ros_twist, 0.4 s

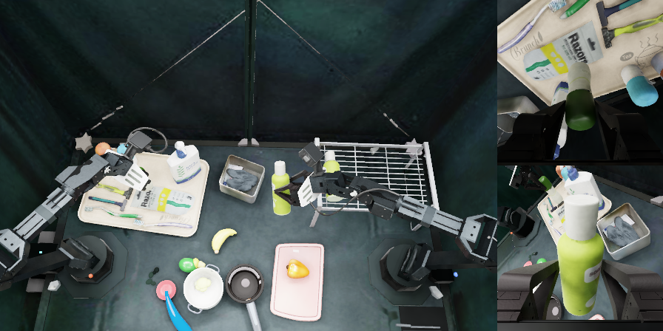R 157 -90 244, 23 80 -56, 70 -53 -47, 45. L 220 319 155, 31 -22 -93, 56 83 -1, 37. Camera -297 3 1304, 44 0 -90, 3 -100 1

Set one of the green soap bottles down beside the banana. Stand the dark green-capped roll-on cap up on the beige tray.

right_twist: {linear: {x: -0.037, y: 0.104, z: -0.131}, angular: {x: 0.24, y: -0.71, z: 0.05}}
right_gripper: {position: 0.034}
left_twist: {linear: {x: 0.106, y: 0.117, z: -0.047}, angular: {x: 0.00, y: -0.03, z: 0.57}}
left_gripper: {position: 0.027}
